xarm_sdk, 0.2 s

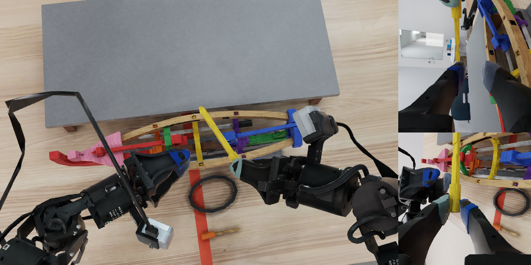R 247 -58 179, 41 75 -51, 13 -61 -78, 11. L 273 17 157, 40 -90 -14, -21 6 -98, 18. Camera 130 14 824, 26 -3 -97, -12 -99 0
right.set_servo_cartesian([246.9, -58.3, 178.8, -123.2, -20.6, -15.9])
right.set_gripper_position(95)
left.set_servo_cartesian([273.2, 16.7, 157.4, -98.4, -9.4, -154.5])
left.set_gripper_position(154)

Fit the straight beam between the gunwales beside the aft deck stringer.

right.set_servo_cartesian([212.3, -63.9, 176.4, -123.6, -22.8, -19.7])
right.set_gripper_position(0)
left.set_servo_cartesian([271.9, 15.7, 160.5, -101.1, -13.0, -152.6])
left.set_gripper_position(162)
